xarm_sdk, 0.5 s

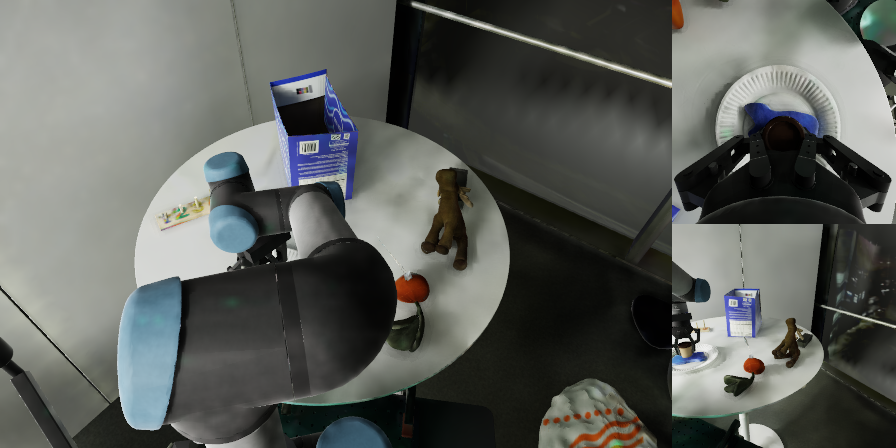R 335 236 46, -15 -20 -97, -80 59 0, 41. Camera -202 -4 870, 66 11 -75, 17 -99 0
arm.set_servo_cartesian([335.2, 236.4, 46.0, -180.0, -14.3, -126.5])
arm.set_gripper_position(406)

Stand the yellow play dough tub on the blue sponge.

arm.set_servo_cartesian([335.3, 236.0, 34.7, -180.0, -14.3, -126.5])
arm.set_gripper_position(804)
